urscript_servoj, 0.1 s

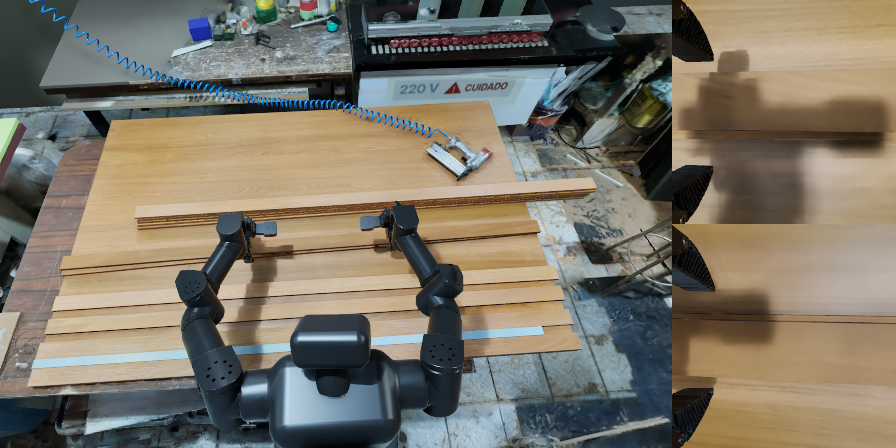R joints -57 -20 53 -46 37 15 70, 609 -248 42, 15 1 -99, 99 4 15, 85. L joints -64 29 -74 -48 -14 19 -65, 594 300 42, 10 0 -99, -99 -3 -10, 90. Camera -108 -2 1424, 50 -3 -87, -6 -100 0
servoj([-0.9900, -0.3507, 0.9165, -0.7995, 0.6376, 0.2573, 1.2255]) # right
rq_move(49) # right
servoj([-1.1220, 0.5081, -1.2953, -0.8398, -0.2514, 0.3345, -1.1411]) # left
rq_move(37) # left

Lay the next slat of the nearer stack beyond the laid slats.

servoj([-0.9985, -0.3434, 0.9170, -0.7809, 0.6375, 0.2567, 1.2232]) # right
rq_move(46) # right
servoj([-1.1260, 0.4984, -1.2971, -0.8197, -0.2521, 0.3272, -1.1404]) # left
